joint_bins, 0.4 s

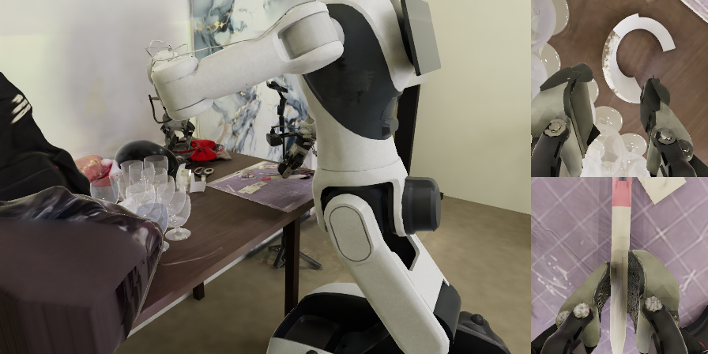R joints -77 -39 26 -134 -66 30 59, 220 -74 41, 38 34 -86, 67 -74 0, 12. L joints 19 -48 -22 -92 19 -19 -74, 465 148 165, 14 -27 -95, -90 -43 0, 32. Camera -392 1116 541, 47 -81 -35, -87 -50 0

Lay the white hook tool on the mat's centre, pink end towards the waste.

127 123 128 129 124 141 132 0 128 128 128 128 128 128 128 68
